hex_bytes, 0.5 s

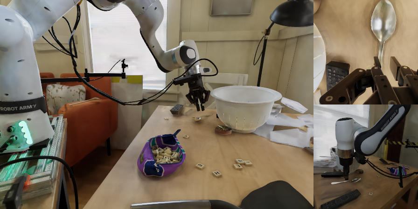R 230 255 853, 23 96 -18, -72 29 64, 22. Camera 307, 0 26 96, 100 -1 0

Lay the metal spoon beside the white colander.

93B89D4FB80F80D805344
